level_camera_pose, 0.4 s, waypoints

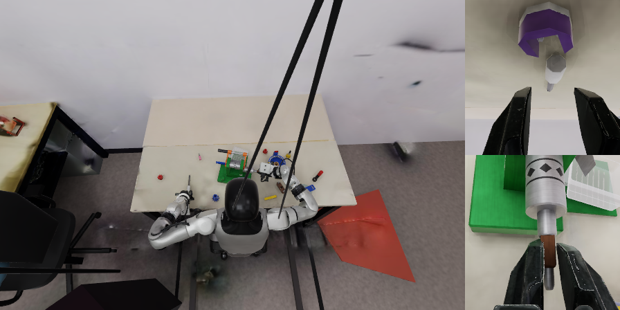R 132 1024 472, -66 68 31, 18 -26 95, 10. L -258 1077 379, -2 76 65, -100 0 -4, 31. Camera 1119, -1 87 49, 100 1 0
R533756368434568531518474595010 L436769345498576565400500496031

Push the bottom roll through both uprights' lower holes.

R533755368434568532518474595000 L436769345498576565400500496030
